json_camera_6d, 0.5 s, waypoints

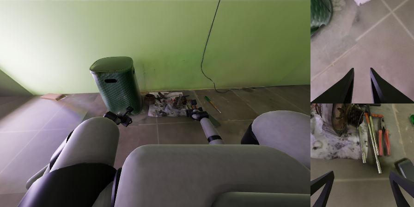R 346 73 812, 13 -4 99, 97 -18 -14, 89. L -209 148 719, 28 33 90, 82 41 -40, 25. Base. Camera 816, 0 -70 -71
{"right": {"position": [0.346, 0.073, 0.812], "rotation": [-0.181, -0.983, -0.018, 0.975, -0.177, -0.137], "gripper": 0.089}, "left": {"position": [-0.209, 0.148, 0.719], "rotation": [0.500, -0.851, 0.158, 0.820, 0.407, -0.404], "gripper": 0.025}, "base": [0.000, 0.000, 0.000]}

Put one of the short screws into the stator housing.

{"right": {"position": [0.346, 0.073, 0.812], "rotation": [-0.181, -0.983, -0.018, 0.975, -0.177, -0.137], "gripper": 0.089}, "left": {"position": [-0.209, 0.148, 0.719], "rotation": [0.501, -0.851, 0.157, 0.819, 0.408, -0.403], "gripper": 0.025}, "base": [0.025, -0.003, -0.020]}
